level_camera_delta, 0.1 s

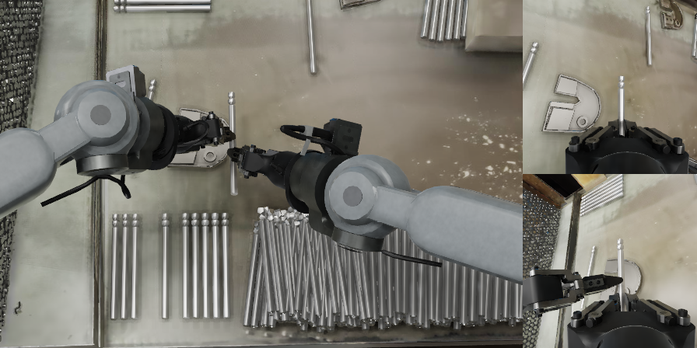R -38 1152 402, -54 73 43, 82 58 4, 11. L -46 1146 424, 47 84 28, 86 -50 4, 10. Camera 1229, 0 95 31, 100 0 0

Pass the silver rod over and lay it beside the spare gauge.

R500500500500500500489 L500500500500500500515
